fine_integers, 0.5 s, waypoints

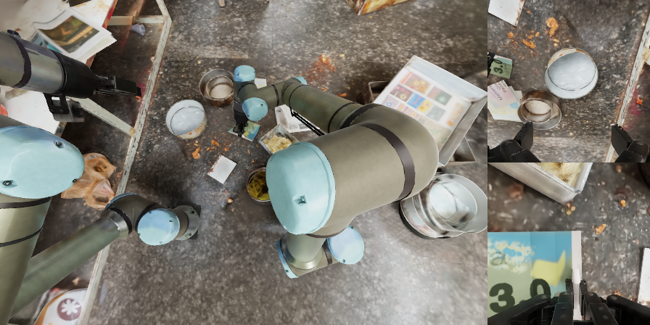R 445 70 48, -27 10 -96, -89 35 29, 9. L 373 366 428, 48 -1 -88, 1 100 -1, 88. Camera 79 -13 783, 28 7 -96, 7 -100 -5
44527,6967,4770,16627,-24402,-3536,874,37281,36648,42785,89,26371,-134,8760

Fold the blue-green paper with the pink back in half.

43582,7307,6555,15664,-22955,-6212,36,37282,36649,42787,88,26371,-133,8760
